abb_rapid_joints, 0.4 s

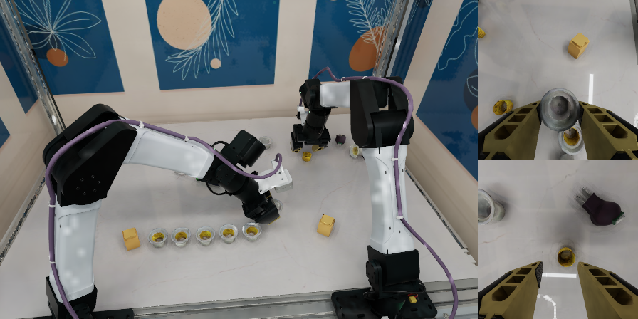R joints 5 127 99 -44 1 5, 494 -264 46, 30 1 -95, 0 -100 -1, 48. L joints -54 110 70 -14 16 23, 236 -107 71, 10 -62 -78, -99 -14 -1, 48. Camera -297 19 676, 77 -7 -64, -9 -100 0
T_ROB_R: MoveAbsJ [5.2,126.6,99.0,-44.3,0.6,5.3], vmax, fine, tool0;
T_ROB_R: g_MoveTo 47.6;
T_ROB_L: MoveAbsJ [-54.5,109.7,69.7,-14.1,16.5,23.3], vmax, fine, tool0;
T_ROB_L: g_MoveTo 47.7;

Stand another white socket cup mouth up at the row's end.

T_ROB_R: MoveAbsJ [4.6,127.5,101.3,-45.0,1.5,6.0], vmax, fine, tool0;
T_ROB_R: g_MoveTo 48.4;
T_ROB_L: MoveAbsJ [-55.8,109.3,65.9,-7.6,20.2,26.7], vmax, fine, tool0;
T_ROB_L: g_MoveTo 42.7;
